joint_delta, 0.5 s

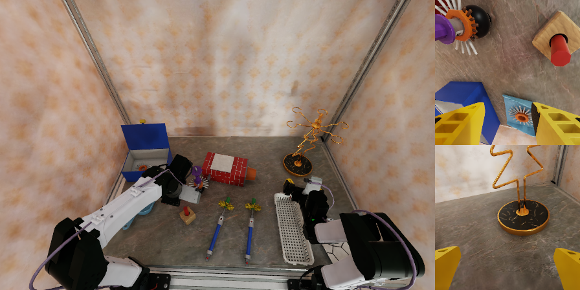R joints 2 90 14 61 9 10, 368 -316 109, 96 -12 -25, -16 -98 -13, 93. L joints -22 82 63 -55 -14 74, 288 210 142, 36 9 -93, -93 15 -34, 46. Camera -86 24 823, 69 3 -72, 4 -100 -1

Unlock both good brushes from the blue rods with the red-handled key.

L349452464475431609499
